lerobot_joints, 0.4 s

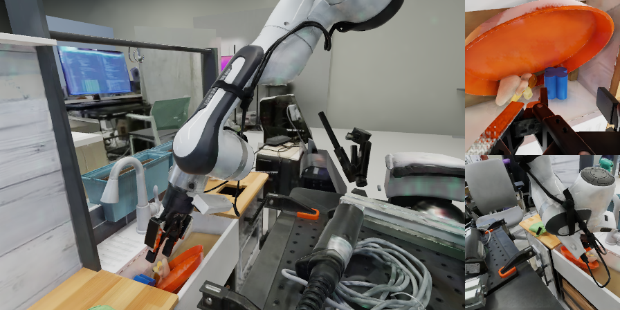R joints -47 69 31 -107 -17 172 -17, 592 -48 120, 21 38 -90, -4 92 38, 56. Camera 213 352 518, 41 -87 -29, -90 -43 0
{"j1.pos": -46.5, "j2.pos": 69.4, "j3.pos": 31.2, "j4.pos": -107.2, "j5.pos": -17.4, "j6.pos": 171.8, "j7.pos": -17.0, "grip.pos": 63}

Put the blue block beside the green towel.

{"j1.pos": -47.5, "j2.pos": 71.2, "j3.pos": 31.5, "j4.pos": -104.7, "j5.pos": -18.8, "j6.pos": 172.3, "j7.pos": -17.0, "grip.pos": 63}
